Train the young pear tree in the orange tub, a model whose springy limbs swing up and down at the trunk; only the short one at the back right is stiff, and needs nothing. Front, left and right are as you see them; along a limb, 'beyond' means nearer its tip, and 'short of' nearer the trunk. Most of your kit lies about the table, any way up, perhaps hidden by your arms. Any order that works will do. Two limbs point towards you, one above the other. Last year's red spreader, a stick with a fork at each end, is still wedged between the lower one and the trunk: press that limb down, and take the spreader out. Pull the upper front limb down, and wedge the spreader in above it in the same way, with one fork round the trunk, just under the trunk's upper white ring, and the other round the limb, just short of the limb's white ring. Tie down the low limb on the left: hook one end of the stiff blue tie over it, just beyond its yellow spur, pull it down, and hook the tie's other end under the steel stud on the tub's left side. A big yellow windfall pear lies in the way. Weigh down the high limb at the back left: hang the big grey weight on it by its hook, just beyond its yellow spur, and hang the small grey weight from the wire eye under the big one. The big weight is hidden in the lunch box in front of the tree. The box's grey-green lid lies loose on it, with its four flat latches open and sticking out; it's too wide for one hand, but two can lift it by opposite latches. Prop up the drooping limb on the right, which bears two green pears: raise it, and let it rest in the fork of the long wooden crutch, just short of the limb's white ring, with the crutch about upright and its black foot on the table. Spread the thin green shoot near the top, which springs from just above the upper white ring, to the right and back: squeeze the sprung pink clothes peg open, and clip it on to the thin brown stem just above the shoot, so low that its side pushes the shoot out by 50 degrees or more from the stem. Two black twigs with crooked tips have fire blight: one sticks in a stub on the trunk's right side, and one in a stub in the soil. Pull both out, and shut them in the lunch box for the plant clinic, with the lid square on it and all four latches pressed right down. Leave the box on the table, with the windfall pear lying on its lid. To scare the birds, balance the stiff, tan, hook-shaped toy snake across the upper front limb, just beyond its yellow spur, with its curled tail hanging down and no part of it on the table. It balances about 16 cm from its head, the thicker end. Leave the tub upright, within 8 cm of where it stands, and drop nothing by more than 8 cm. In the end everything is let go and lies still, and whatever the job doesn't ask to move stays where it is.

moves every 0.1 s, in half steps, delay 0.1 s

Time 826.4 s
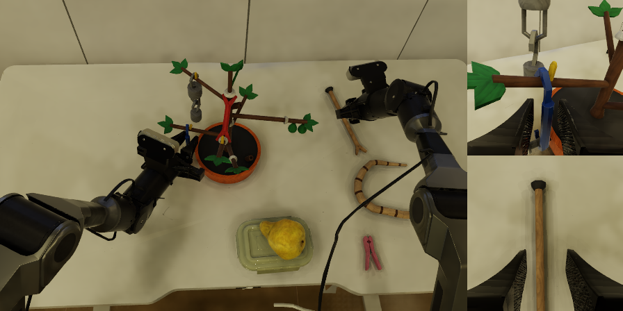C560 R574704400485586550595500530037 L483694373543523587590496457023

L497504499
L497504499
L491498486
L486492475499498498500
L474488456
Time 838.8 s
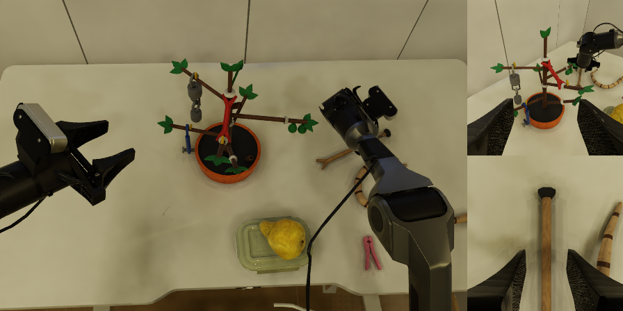C560 R581709381545586525551498414038 L463636334569530566570499428059

R543428497483434472500
R545424497479418465500
R541426498478412463500
R533432498478410463500
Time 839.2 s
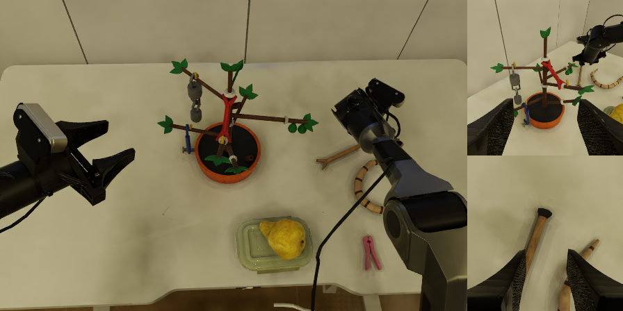C560 R587700380547582533579479442038 L463636334569530566570499428059

R527438500477410461500
R521444500477410461500
R516450499479410460500
R510458497480412462500
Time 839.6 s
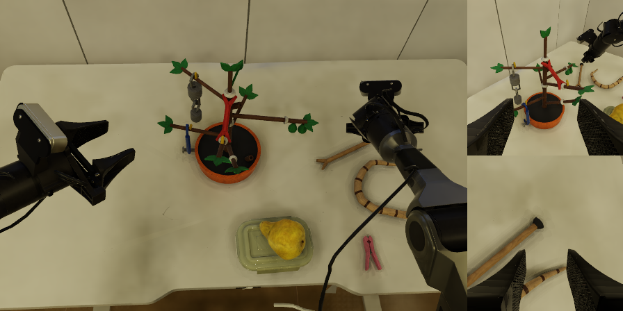C560 R590694379542579544590457491038 L463636334569530566570499428059

R503464495479412465500
R497470497479412465500
R492476496479412465500
R486484496481412466500
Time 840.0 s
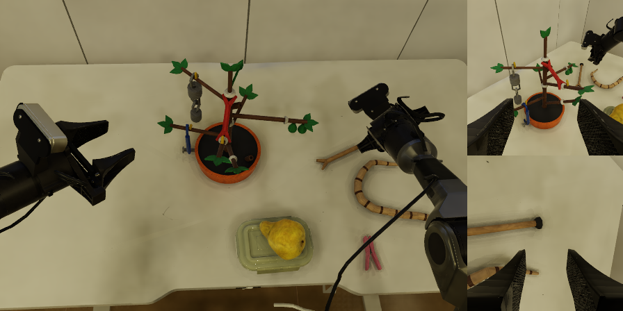C560 R589692378535579551575444535038 L463636334569530566570499428059

R482488495481412466500
R476494497481412466500
R472498496481414466500
R463512495479414465500
